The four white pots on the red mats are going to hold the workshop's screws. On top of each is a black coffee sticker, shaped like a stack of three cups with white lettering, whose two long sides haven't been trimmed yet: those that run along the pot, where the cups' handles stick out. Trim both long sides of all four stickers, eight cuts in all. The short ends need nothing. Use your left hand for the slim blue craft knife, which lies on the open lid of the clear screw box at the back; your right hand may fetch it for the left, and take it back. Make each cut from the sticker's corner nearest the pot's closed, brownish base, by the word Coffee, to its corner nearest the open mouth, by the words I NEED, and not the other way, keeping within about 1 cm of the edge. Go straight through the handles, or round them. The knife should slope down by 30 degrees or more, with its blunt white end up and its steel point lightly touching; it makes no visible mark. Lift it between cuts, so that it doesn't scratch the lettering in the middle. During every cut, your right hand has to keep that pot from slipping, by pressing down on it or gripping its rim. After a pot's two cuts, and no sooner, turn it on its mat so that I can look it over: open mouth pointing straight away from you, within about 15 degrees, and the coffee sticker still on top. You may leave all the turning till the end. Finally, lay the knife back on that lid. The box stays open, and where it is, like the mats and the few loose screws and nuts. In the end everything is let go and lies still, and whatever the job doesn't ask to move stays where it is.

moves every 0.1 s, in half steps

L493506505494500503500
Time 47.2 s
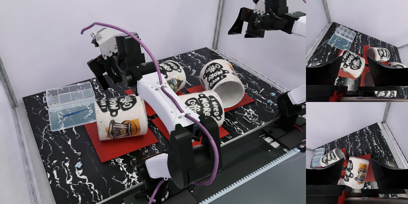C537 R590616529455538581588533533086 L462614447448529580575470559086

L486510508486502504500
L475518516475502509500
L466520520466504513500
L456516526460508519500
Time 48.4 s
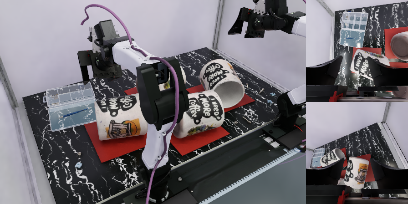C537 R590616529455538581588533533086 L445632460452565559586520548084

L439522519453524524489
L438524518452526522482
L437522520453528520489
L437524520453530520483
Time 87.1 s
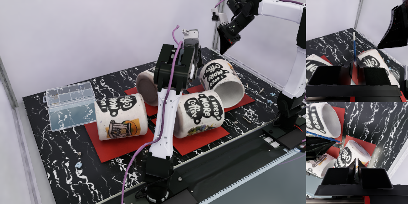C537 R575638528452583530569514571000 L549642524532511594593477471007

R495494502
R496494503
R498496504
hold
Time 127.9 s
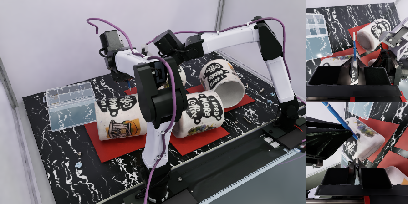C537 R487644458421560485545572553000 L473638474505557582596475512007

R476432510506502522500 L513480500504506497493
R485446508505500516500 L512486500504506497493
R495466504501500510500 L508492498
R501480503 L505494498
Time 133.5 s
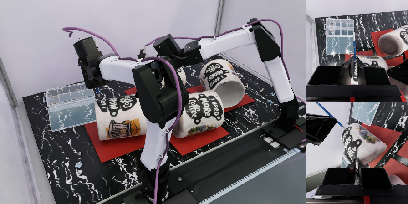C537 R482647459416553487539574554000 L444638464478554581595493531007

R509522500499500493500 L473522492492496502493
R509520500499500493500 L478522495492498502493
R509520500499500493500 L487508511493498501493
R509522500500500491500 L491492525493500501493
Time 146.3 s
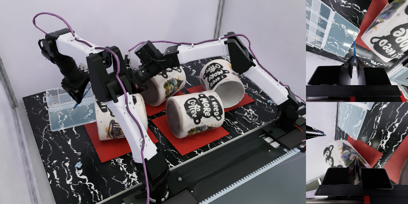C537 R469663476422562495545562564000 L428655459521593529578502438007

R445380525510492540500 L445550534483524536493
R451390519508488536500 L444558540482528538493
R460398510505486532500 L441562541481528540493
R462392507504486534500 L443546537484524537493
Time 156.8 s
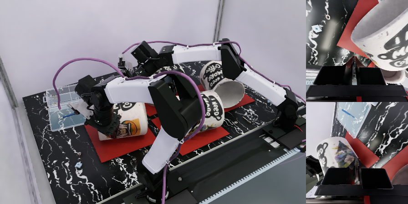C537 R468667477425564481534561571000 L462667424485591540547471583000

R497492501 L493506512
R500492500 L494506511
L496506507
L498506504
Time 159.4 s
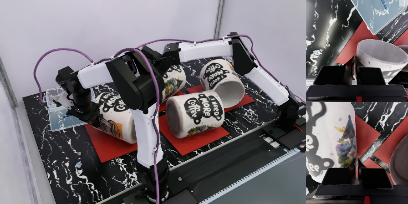C537 R486669464447584492544536583000 L443670442489593536540472587000

R525474413501486494500 L487482557504504500500
R518470421500488496500 L495482552
R513466425500490500500 L500484546
R506462435498490504500 L504484534
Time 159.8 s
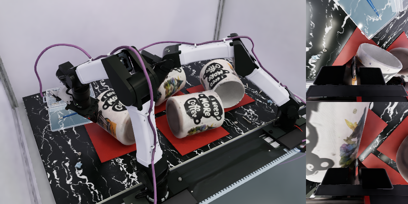C537 R490671459453588492544531585000 L441670448488593536542472586000

R499460438499490506500 L507486529
R497458439496490507500 L507488529
R495458438498490508500 L506488531
R491456441498492508500 L507490529
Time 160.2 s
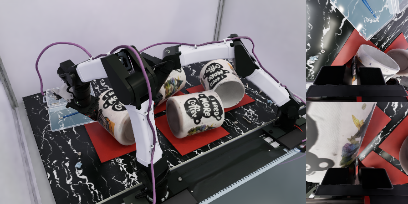C537 R492671457456590493544528585000 L441670450488592536542472587000

R490456442498492508500 L506490526
R491458445498492508500 L505490523502500496500
R487462452497492510500 L505490521
R485464456496494511500 L505490516
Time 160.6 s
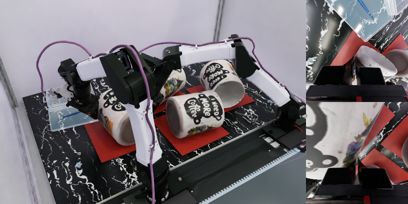C537 R493670454458591493544527586000 L441670452488592536541472587000

R484464459496494511500 L508490511
R483464461496494511500 L509490509
R483466461496494511500 L507490508
R482466463496494511500 L508492507
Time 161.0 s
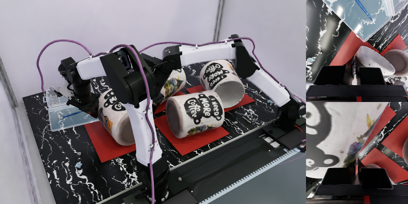C537 R493670453459591493543527586000 L441669454488592537541471586000

R480468466496494511500 L506496501
R480470473496496511500 L505500498
R483476486497498510500 L506504494
R488486498498500508500 L507504492
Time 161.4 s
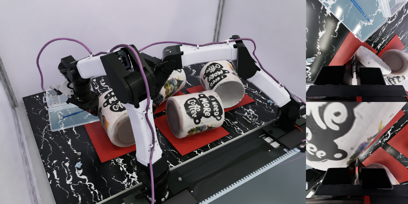C537 R492667449457590491540528587000 L441668455488592538541470586000

R490490506499502506500 L507506492
R490492506499502506500 L507506492
R490492506499502506500 L507506492
R490492506499502506500 L507506492
R490492506 L507506492
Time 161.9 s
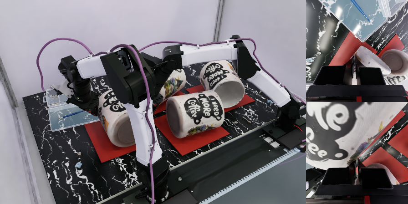C537 R492667448456589490540529587000 L441668455488592538541470586000

R492494507 L507506492
R494500506 L507506492
R496504507 L506506494
R499510506 L506506494
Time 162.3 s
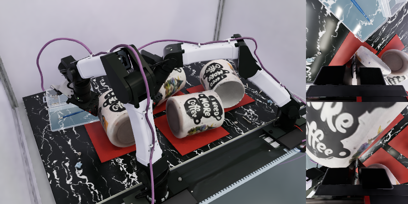C537 R491665448454588490540531586000 L441668455488592538541470586000

R501512507 L505504496
R502512505 L505504496
R502512505 L505504496
R501512503 L505504496
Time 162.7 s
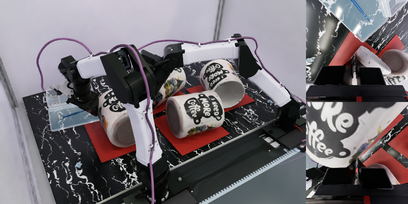C537 R491665448453588490540531586000 L441668454488592538541470586000

R501510503 L505504496
R501510503 L504504497
R501510503
R503510504
R513512509 L476500485
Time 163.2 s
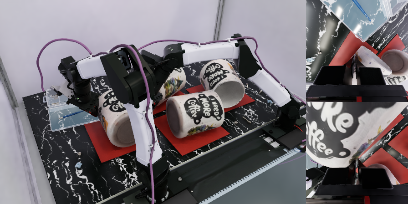C537 R491665448453588490540531586000 L441668454488592537541470586000

R524512515 L450500471499500502500
R525512516502500496500 L442500468
R527508513507496490500 L439494483502498505500
R527502510514492487500 L432482504505498516500
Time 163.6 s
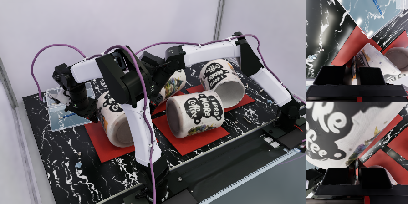C537 R491667450451587490539532586000 L442671448497594534539470587000

R527490517526486487500 L419466524510498524500
R525478525535482485500 L407456533513496530500
R531460540544480485500 L398454538512496532500
R543458546550478479500 L395456538512496532500
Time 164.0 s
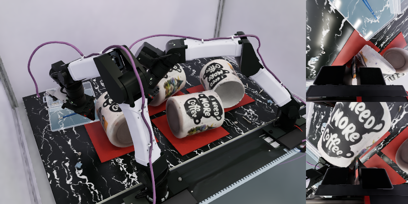C537 R486656453443582497531524592000 L438669451496593536541469586000

R560490540543482471500 L405460532512496529500
R573494551539490466500 L414460544512498527500
R583498561535498465500 L421458557513502526500
R589482571536502467500 L421454573517506527500
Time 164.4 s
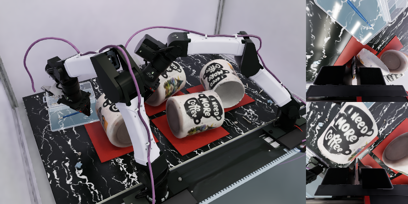C537 R488651458443582507526510596000 L433667455494592538542468585000

R593476576525512470500 L440456590519510524500
R601470578516520475500 L462458600519516519500
R609466584508528477500 L479460609520520518500
R600476568506524476500 L475464587517514519500
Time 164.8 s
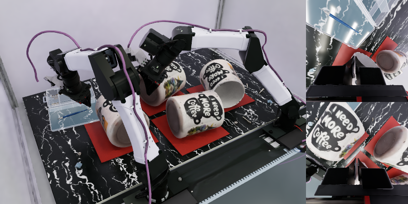C537 R494647467446583515532504595000 L434665468498590543549463579000

R592490557498528478500 L480466583518514517500
R593510546495530477500 L485466583518514517500
R603526545489534474500 L487464595521518516500
R603522549487538477500 L500468605523520517500
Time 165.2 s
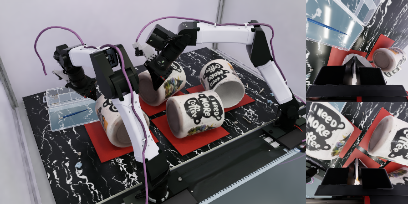C537 R501648473450585518544506590000 L439664477504588547555459573000

R599512549486540483500 L507470604524522515500
R595510543485538485500 L506470601524520515500
R594512537484538487500 L505468603525520516500
R594518533483538486500 L507468604527520517500
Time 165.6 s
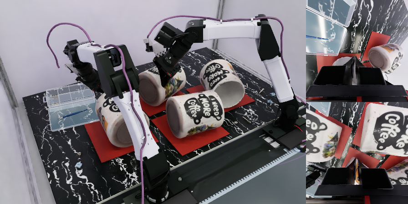C537 R509649481453586522559512580000 L447664489512586550562454563000

R595524531481538485500 L510468603527520517500
R596526529481536485500 L513468605529520518500
R594528528483536486500 L515468606530520516500
R595528527483536486500 L517470607532520517500
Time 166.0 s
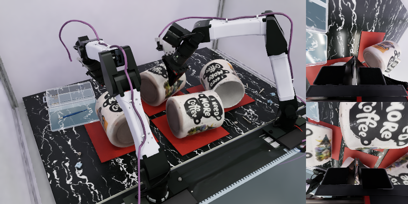C537 R517653487456587523571518568000 L456664500520583553568450553000

R576520514485528485500 L499468586527514517500
R574522515486528488500 L502470585530514516500
R575526518486530488500 L507468588532514517500
R588536523484534487500 L517468598534516516500
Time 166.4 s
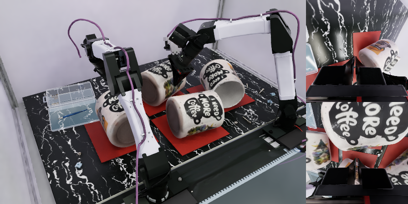C537 R522655491456586525579523557000 L463665507526580554572447545000

R585536532485536490500 L532470604535520515500
R576538537485536494500 L540472606536520513500
R567538532487534495500 L535472599536518513500
R556532519488526493500 L512468582534512514500
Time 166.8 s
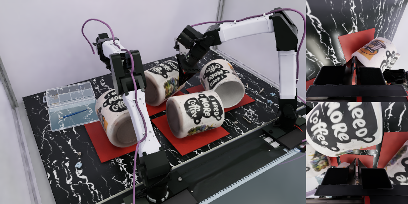C537 R528659499457586529586529542000 L475667515534577554575443534000

R545530513489522492500 L504468573532510513500
R541530509489516492500 L499468565530508512500
R542532507489516492500 L499470561527506513500
R546536507488514489500 L502474556526506512500
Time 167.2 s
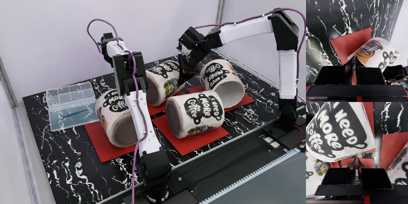C537 R528662503455584531587534535000 L480668519539575554575440528000

R546532503489512487500 L501474553526506512500
R542528498490510485500 L496472550524504511500
R544530494488508484500 L492472548524504511500
R545532493489508483500 L497474548524504511500
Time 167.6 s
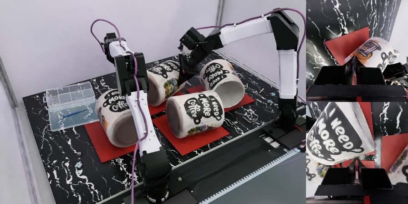C537 R527663505453582532587537532000 L483668520541573554575439525000

R549536495487508482500 L497476544522504510500
R549538495488508480500 L499478543522504510500
R548536492488508480500 L499478543522504510500
R550536488487506477500 L499478543519504511500
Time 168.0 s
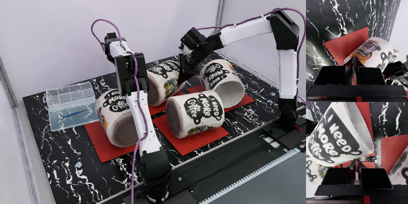C537 R527663506452581533587539530000 L483668521541573554576439524000

R550536484487504477500 L498478542519502511500
R550536484487504477500 L496478541519502511500
R550536484487504477500 L490480535518500510500
R550536484488504475500 L491480534518500510500
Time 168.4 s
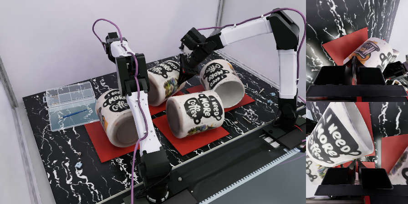C537 R527663506452581533587540530000 L484668522542573555576439523000

R550534484488504475500 L491480534518500510500
R545530484489502478500 L486480529516500509500
R541528484491502479500 L482484524514498508500
R533524486493502483500 L477488517511496506500
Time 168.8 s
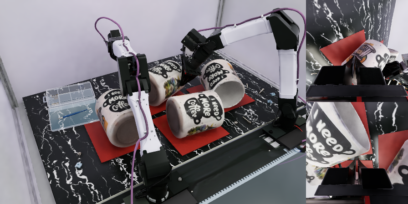C537 R531665506456585531589536528000 L486665526541570558578440518000

R525518488494500485500 L479496509506496506500
R518512492496500491500 L484500500
R511508497498500495500 L490502497
R504504500 L492504493
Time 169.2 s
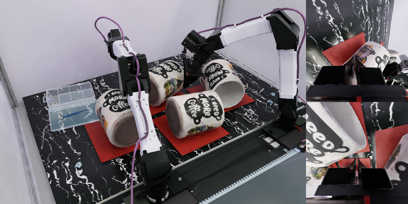C537 R533667504460587529591533527000 L485665527540569560579440516000

L495502493
L497500494
L496492495
L496488498
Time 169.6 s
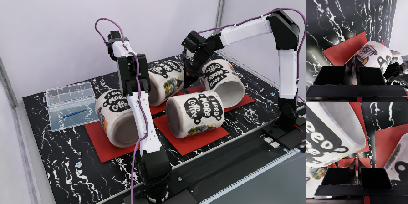C537 R534667504461587529591532526000 L485667526539570559579441518000

L496488498
L496486498
L498486499
L498486499
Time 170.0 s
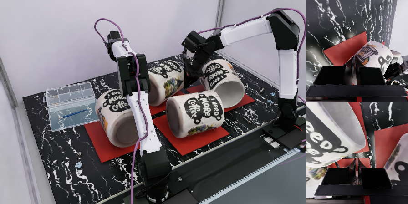C537 R534667504461587529591532526000 L484667526539570559579441518000

L500486500
L503486499
L503486499
L503488499
L503492499
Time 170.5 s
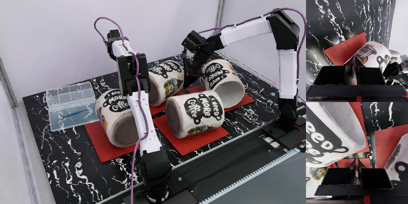C537 R533667504461587529591532526000 L484665526539570560579441517000

hold
L503506499
L501508498
L503506499
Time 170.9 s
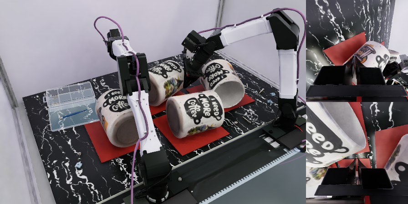C537 R533667504460587529591532526000 L484665526539570560579441517000

L502506501
L502506501
R485500515 L518504487
R470498529500502500500 L535502473
R466492538503504504500 L537502465496502498500
R464476542504502509500 L528486479501502498500
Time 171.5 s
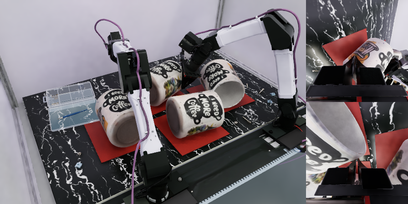C537 R532670507462588529592531525000 L485666522538571559579442519000

R476464544505500512500 L527492471495506497500
R476458553506500515500 L523510462489506499500
R475460564506500515500 L520516451487506500500
R471460573508500515500 L517516439484506500500
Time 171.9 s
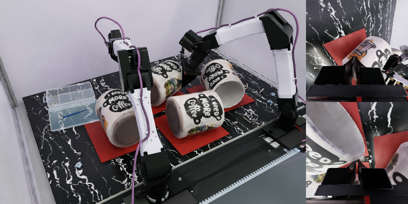C537 R532669510462589527591532525000 L485664521537571561580443518000

R469462579508500514500 L520520429481504501500
R466466579508498514500 L522520426479504500500
R461468576507498513500 L529524422478504499500
R457470570507496513500 L536526422477506497500
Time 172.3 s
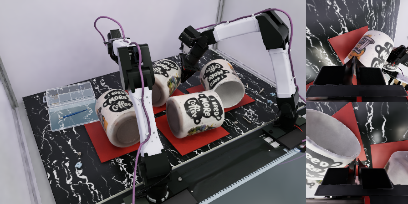C537 R532668519462589526591532524000 L483662515531573561584448519000

R453472565505496512500 L542530423477506497500
R450472562504496514500 L549532422475506496500
R446472557504496514500 L555534423476506494500
R441472554503494515500 L563536423474506493500
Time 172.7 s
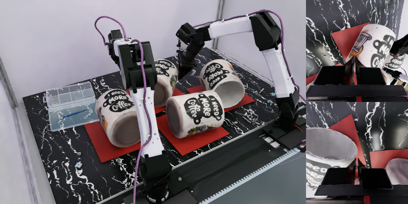C537 R529669526463589525592532524000 L482661509526574561585452521000

R437474548501494514500 L571538425475508491500
R436472543501494514500 L579540427475508491500
R434474537500492513500 L587542431475508491500
R434474530500492513500 L595544434475510491500
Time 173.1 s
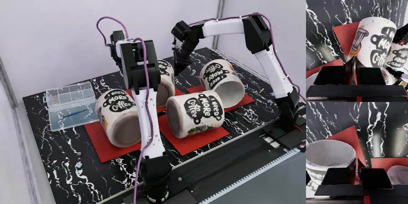C537 R525669533463589526592531524000 L483660503522576561587456523000

R430472524497492514500 L602544437474510488500
R428470515496492516500 L609546438475510484500
R428470511498494517500 L611546442476510482500
R427470504498494517500 L611548447477510480500
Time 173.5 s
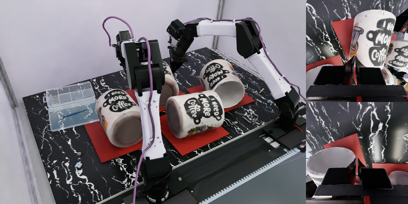C537 R521670539464590525592530524000 L486660499518577561589460524000

R433468493498494517500 L607550454477510479500
R438468489496494516500 L602550460476510478500
R446470482496494516500 L594552465477512476500
R448472478497494519500 L591552467477512476500
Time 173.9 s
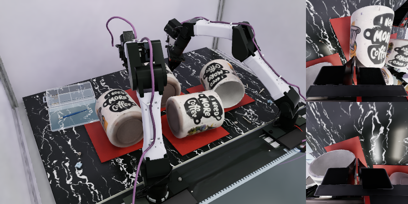C537 R518670541465590524593529524000 L489659497517577561589461525000

R472474496499496518500 L573556453476512478500
R495476518500498516500 L558560440473510478500
R511476531501498514500 L546562432470510479500
R524460515502498505500 L546558432468510483500
